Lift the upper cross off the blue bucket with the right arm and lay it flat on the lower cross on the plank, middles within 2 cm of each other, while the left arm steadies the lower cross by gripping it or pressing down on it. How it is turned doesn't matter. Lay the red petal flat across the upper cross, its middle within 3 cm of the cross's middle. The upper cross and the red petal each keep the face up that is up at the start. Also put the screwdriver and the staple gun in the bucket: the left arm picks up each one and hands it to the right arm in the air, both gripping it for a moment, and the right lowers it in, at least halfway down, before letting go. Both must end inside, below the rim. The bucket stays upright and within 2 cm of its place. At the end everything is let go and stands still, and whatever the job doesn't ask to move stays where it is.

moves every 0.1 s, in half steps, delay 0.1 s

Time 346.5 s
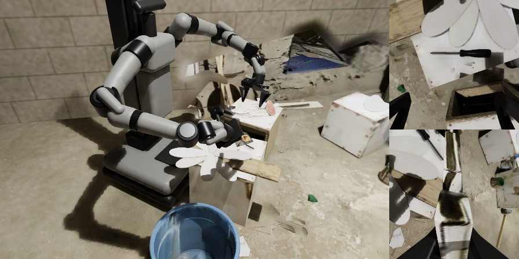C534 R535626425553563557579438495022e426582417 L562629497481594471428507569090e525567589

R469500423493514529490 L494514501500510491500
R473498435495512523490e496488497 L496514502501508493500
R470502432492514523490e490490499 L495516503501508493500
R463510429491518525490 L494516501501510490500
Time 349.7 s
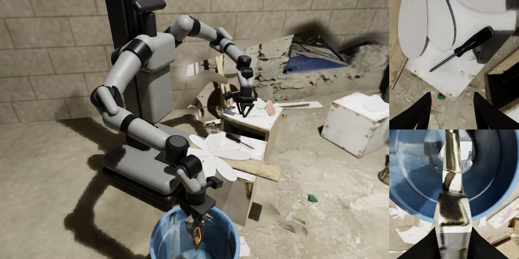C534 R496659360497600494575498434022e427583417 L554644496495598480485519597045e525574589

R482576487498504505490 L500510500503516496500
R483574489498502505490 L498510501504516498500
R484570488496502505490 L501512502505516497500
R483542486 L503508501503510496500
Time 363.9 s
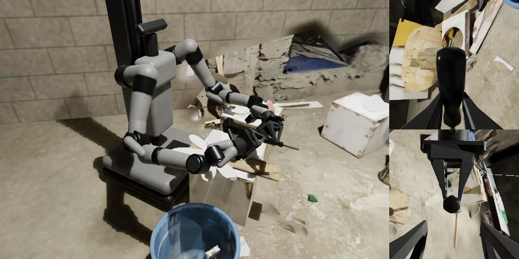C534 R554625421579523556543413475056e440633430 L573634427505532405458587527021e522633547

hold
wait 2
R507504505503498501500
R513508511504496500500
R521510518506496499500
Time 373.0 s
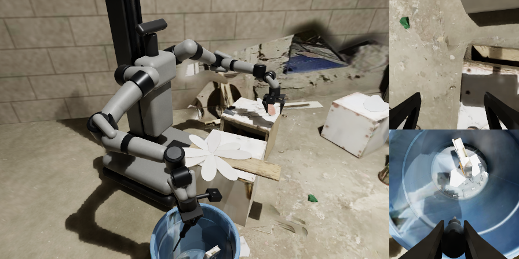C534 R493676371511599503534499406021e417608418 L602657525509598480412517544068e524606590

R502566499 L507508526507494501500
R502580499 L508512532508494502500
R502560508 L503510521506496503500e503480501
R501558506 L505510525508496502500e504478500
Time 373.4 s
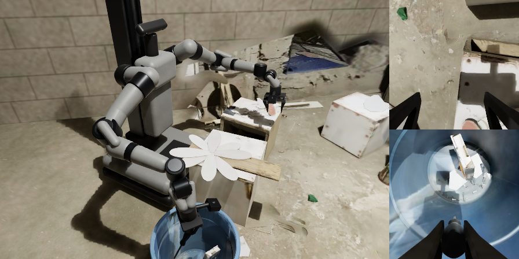C534 R493689371511599503534499406021e419615420 L604658529509598484410515542068e525605590

R504562500 L509504525508496502500
R501576497 L513504532508494502500
R503556505e518540515 L508506523505496502500
R506556506e519540517 L503510521506496503500
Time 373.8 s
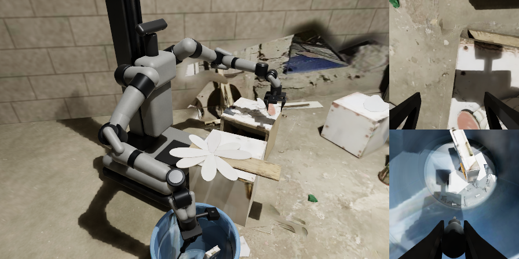C534 R493700370511599503534499406021e423621422 L605659534508599489409512540068e525602590

R505564502 L506512531509496504500e504484498
R501566502 L507512533509496504500e504482495
R505562502 L511508533510496501500
R509564500 L515508540511494503500
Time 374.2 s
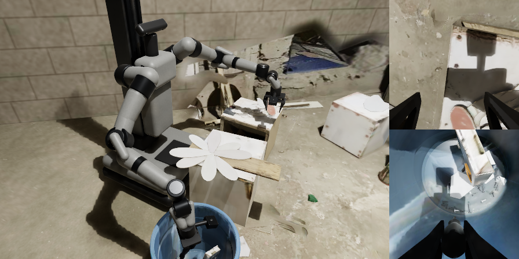C534 R492712371511599503533500406021e427628425 L606661539505600495408507538068e526600589

R510556501 L513514545514492504500
R510544506 L507518542513492507500
R512524500 L507518537512494505500
R511512496 L511516542512494505500e508486486
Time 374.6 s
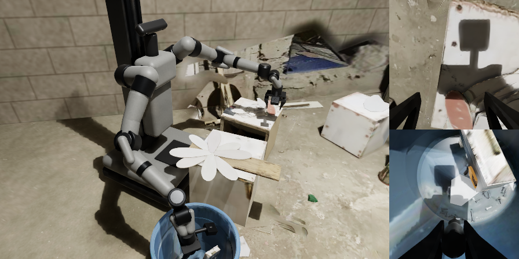C534 R493723371511599504534500406021e432632428 L609663548504600504406502533068e527600588

R507506496497500499526 L510516543513494507500e509484484
R505502497498500501526 L513510541512494505500
R505498497498500501523 L516506537513494502500
R503498496499500498505 L511514540514494504500
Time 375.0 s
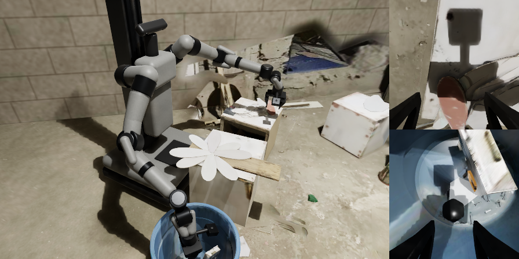C534 R494724371511599503534499406042e434632429 L611666557500599513404496528068e528598585

R502492499 L510516538512494505500
R501484502 L510514538512494505500e511494474
R499460503 L512512539512492505500e513492470
R496444500 L515508540511494503500
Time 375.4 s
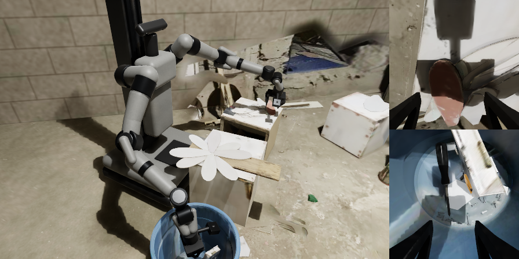C534 R495720371512599502534498406044e432631428 L613670567495597522403490522068e530599581

R494436501 L513508527508496502500
R491434500 L510508522506496503500
R490444503e470486491 L505506513506498503500
R490444503e473486492 L504504507e507488476
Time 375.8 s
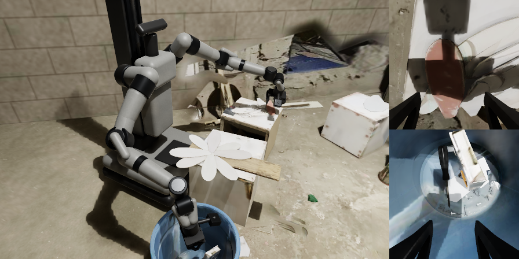C534 R495707371513599502535498406044e426626424 L615671573492596529403487518068e531599576

R489440501 L503504505501498502500e508484477
R494442501 L506500503
R496442497 L507498496
R496450502 L504498495
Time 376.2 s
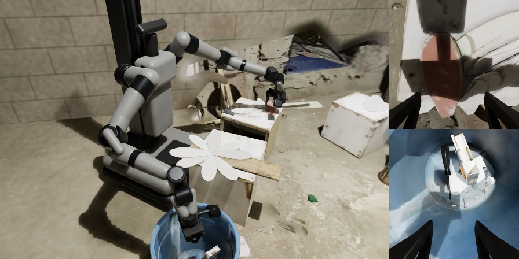C534 R494695371512599502535498406044e421622422 L615672575490595530403484516068e533597573

R498454501
R497464499 Le502486487
R496472502 Le503484485
R499476503 L503498496
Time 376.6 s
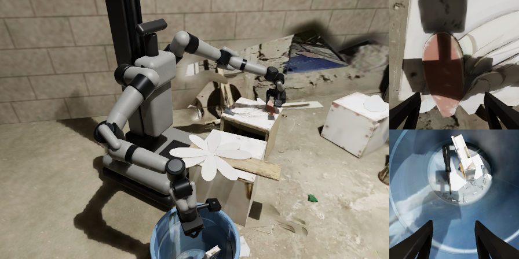C534 R494687371511599502535498406044e419618421 L615672576490595530402485516068e533596572

R501478502 L503500494
R499484503 L500504496
R502482504 L497504499
R501482502
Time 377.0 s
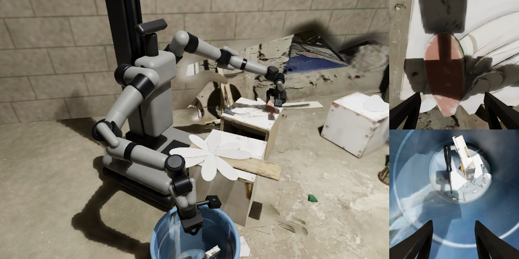C534 R494684371511599502535498406044e418616420 L615672575490595530402485516068e533595571

R501482502 L500502504e503488485
R501486502 Le504486482
R501492502
R502496504 L500502496
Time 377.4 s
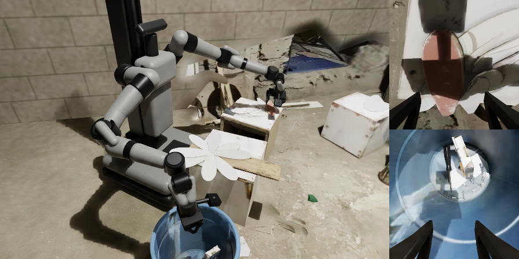C534 R493681371511599502535498406044e417615420 L615671576490595530402485515068e533594569

R502498504 L499504498
R502498504 L498504501
hold
hold
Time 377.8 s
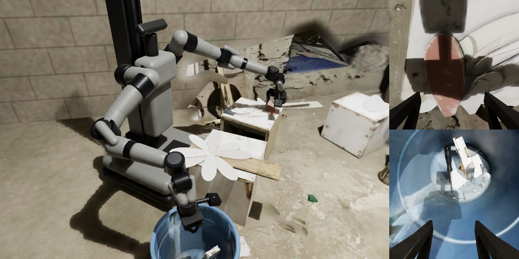C534 R494681371511599503535499406044e417615420 L615672574491595530403485517068e533593569

hold
hold
hold
hold
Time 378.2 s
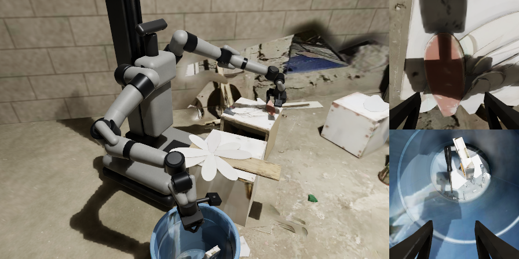C534 R494681371511599503534499406044e417614420 L616671575491595530402485516068e533593569

L500508500
L499514498502498499500
L499516498
L499516498
L497520504
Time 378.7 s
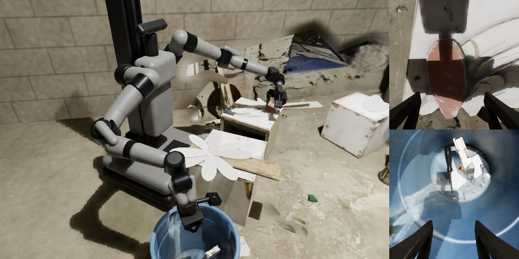C534 R494681371511599503534499406044e417614420 L616673573491595530402486517068e534594567

L497518504502496499500e504506482
L498518501e503506480
L498516496500496500500
L502512492
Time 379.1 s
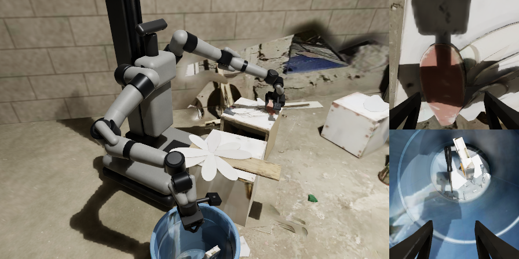C534 R494681371511599503534499406044e417614420 L615676574490595530402485515068e534595565

L501516497
L497520504
L495522503501496502500
L496520502
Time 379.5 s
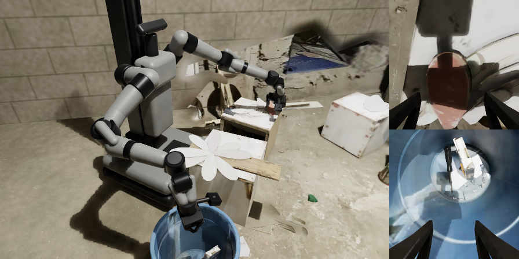C534 R494681371511599503534499406044e417614420 L616678573491595530402486514068e534596564

L496520502
L495520503
L495520503
L496518502
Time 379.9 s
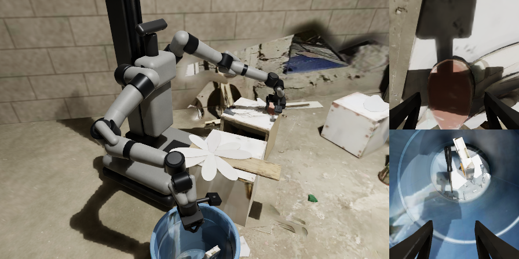C534 R494681371511599503534499406044e417614420 L616680573491595529402487513068e535599563

L496516502e500510491
L496516502e500510491
L498516501
L498514501
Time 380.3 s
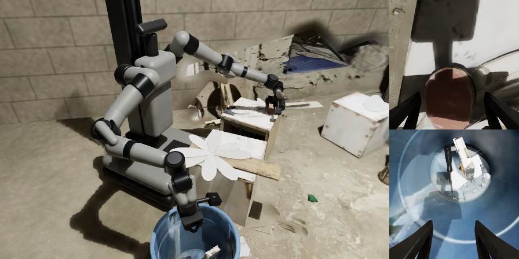C534 R494681371511599503534499406044e417614420 L616683573491595529402487512068e535601562

L495520503
L496520500
L500500500500500500500
L500500500
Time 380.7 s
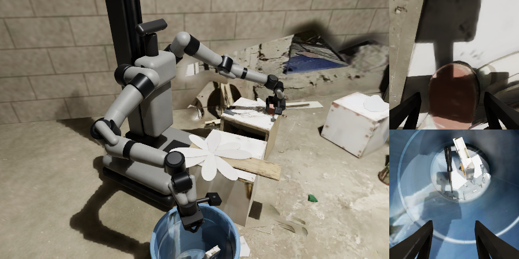C534 R494681371511599503534499406044e417614420 L616683573491595530402487512068e534603562

L503498501
L501502506
L496504505
L496504502
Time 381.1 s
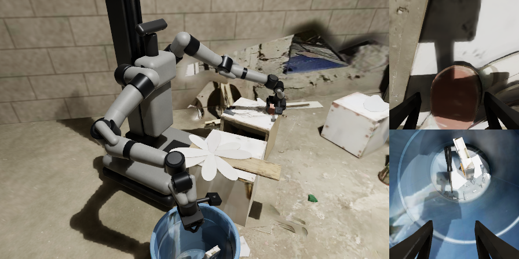C534 R494681371511599503535499406044e417614420 L617683573492595529402488512068e534603562

L497502504500500500460
L499502503500498500460
L499500503500498500460
L500500504502500499460
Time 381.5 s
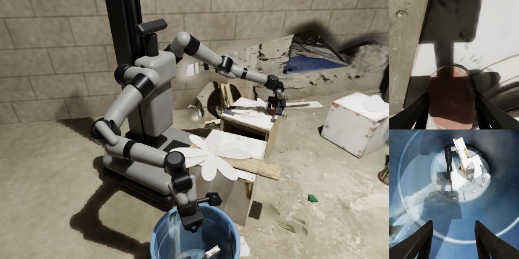C534 R494681371511599503535499406044e417614420 L617683572492595529402488513049e534603562

L497504504503500501460
L501500502500498500460
hold
L496506502
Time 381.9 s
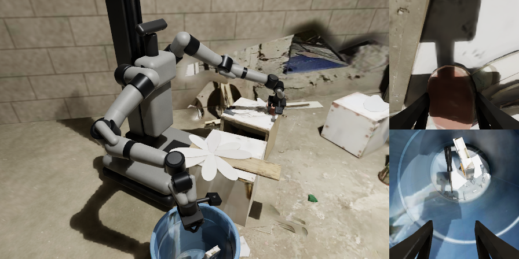C534 R494681371511599503535499406044e417614420 L617682573492595529402488513049e534603562

L498504501
hold
hold
hold
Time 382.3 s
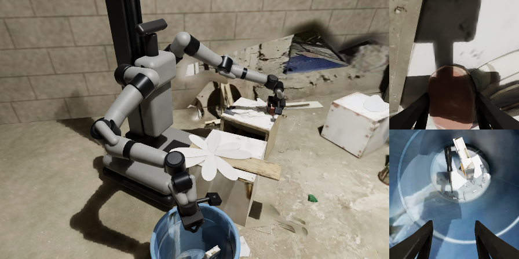C534 R494681371511599503535499406044e417614420 L616683573491595530402487512049e534603562

hold
hold
hold
hold
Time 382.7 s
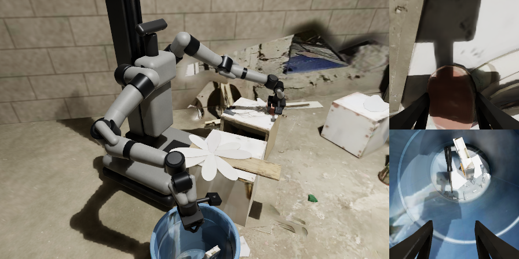C534 R494681371511599503535499406044e417614420 L617683574491595530402487512049e534603563

L500500500e498500505
L503490501e496508518
L504476500e491516534
L502466508e488522548
L497462511e486522549
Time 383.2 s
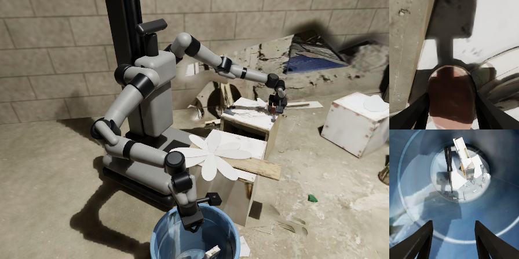C534 R494681371511599503535499406044e417614420 L618679572492595529402487514049e533605566

L492468511e487520543
L492480507e490514528
L494496506e496508514
L496504505
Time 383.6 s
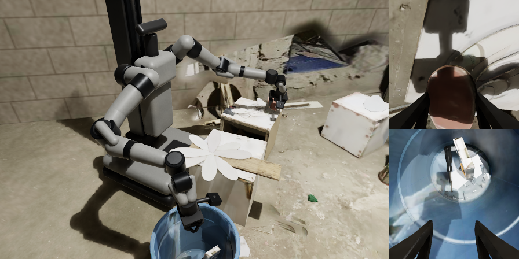C534 R494681371511599503535499406044e417614420 L617673573492595530402487513049e531608573

L496504502
hold
hold
hold
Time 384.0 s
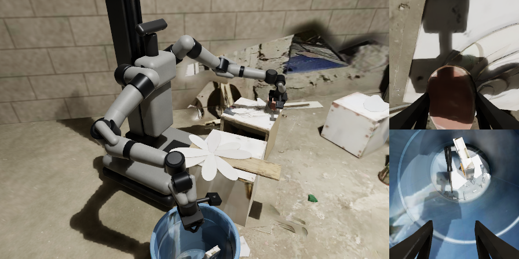C534 R494681371511599503535499406044e417614420 L617673573492595530402487513049e531608574

hold
hold
L497494499
L495488496
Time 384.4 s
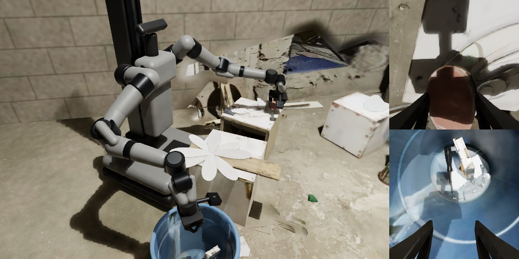C534 R494681371511599503535499406045e417614420 L616673573491595529402487512049e531608575

L481480483499506503490
L468478470497512506490e491466542
L454484462498516508490e490456544
L455480463497516506490
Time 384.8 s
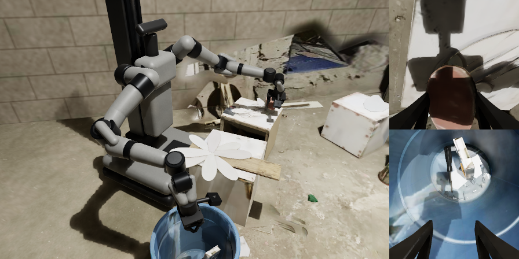C534 R494681371511599503535499406045e417614420 L610671567488595528403482519049e529605580

L466472464496514500490
L457484460496516505490
L445498457498518508490e492460518
L443502454496518509490e493454513
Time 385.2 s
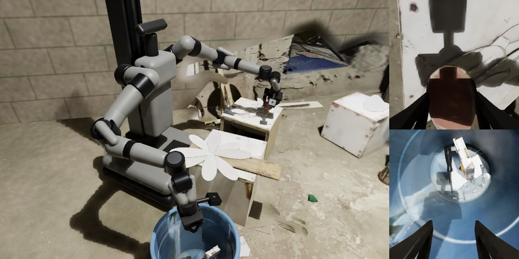C534 R494681371511599503534499406045e417614420 L601666558488596526407480530049e527599586

L476490472496512502490
L487474468496510497490
L468484458496516500490
L449492444494520506490e496464500
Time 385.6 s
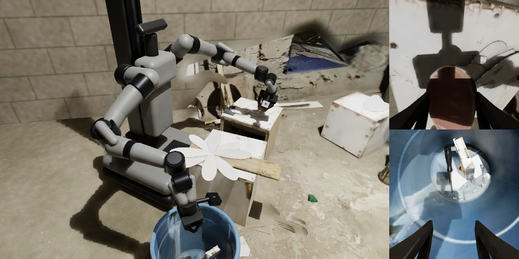C534 R494681371511599503534499406045e417614420 L593665552486596526411477539049e526593588

L468498467496512505490e499464494
L479486466496512500490
L476478456495514498490
L451488445494520506490
